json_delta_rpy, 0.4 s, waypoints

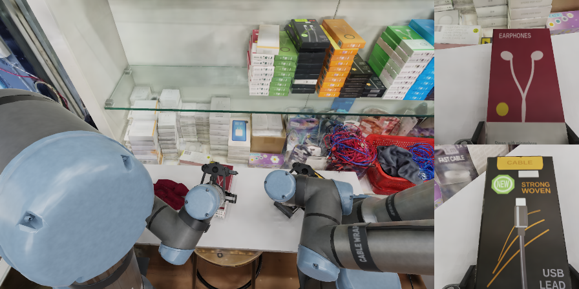R 294 -251 23, 36 -38 -85, -72 -69 0, 88. L 294 21 36, 54 -9 -84, -16 -99 0, 76. Camera -119 -6 773, 66 4 -75, 4 -100 -2

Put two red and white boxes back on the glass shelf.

{"right": {"position": {"x": -0.1, "y": -0.2, "z": -0.2}}, "left": {"position": {"x": 1.3, "y": -0.4, "z": -0.4}, "rotation": {"roll": -0.1, "pitch": -0.1, "yaw": 0.0}, "grip": 0.30}}
